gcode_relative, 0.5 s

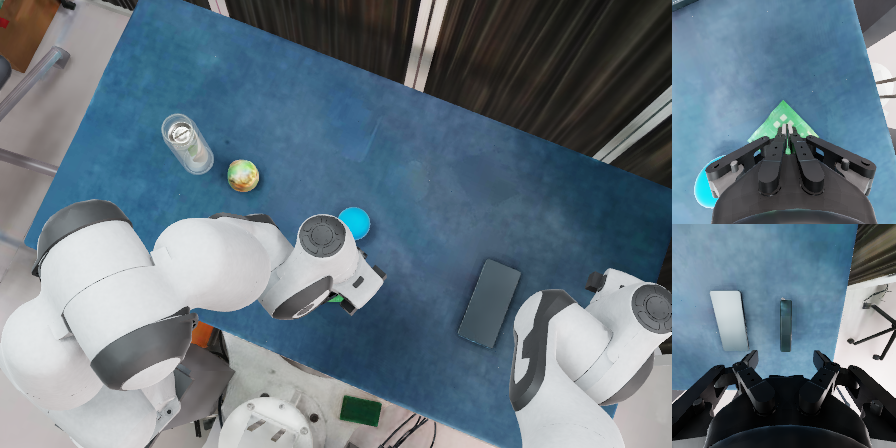R 476 -378 127, -10 -1 -99, 15 -99 0, 85. L 360 21 27, -4 -14 -99, -98 19 1, 1. Camera 218 -64 1473, 16 11 -98, 53 -85 -1

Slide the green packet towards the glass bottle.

T1 G91 G1 X0.0 Y0.0 Z0.0 A0.0 B0.0 C0.0 S85.0
T2 G91 G1 X-7.2 Y34.0 Z1.1 A-3.6 B1.3 C-0.3 S0.3
